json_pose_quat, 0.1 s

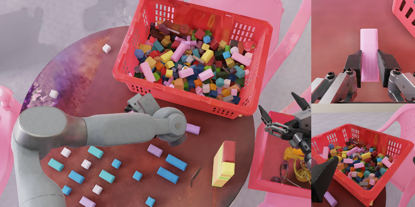R 419 -321 326, 93 28 -25, 29 -96 -1, 98. L 528 62 39, 48 32 -82, 56 -83 0, 23. Camera 74 34 1223, 38 -4 -93, -9 -100 0
{"right": {"position": [0.419, -0.321, 0.326], "rotation": [0.092, -0.782, -0.112, -0.606], "gripper": 0.098}, "left": {"position": [0.528, 0.062, 0.039], "rotation": [0.090, -0.912, -0.276, -0.289], "gripper": 0.023}}

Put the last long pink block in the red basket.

{"left": {"position": [0.519, 0.074, 0.100], "rotation": [0.081, -0.916, -0.254, -0.299], "gripper": 0.000}}
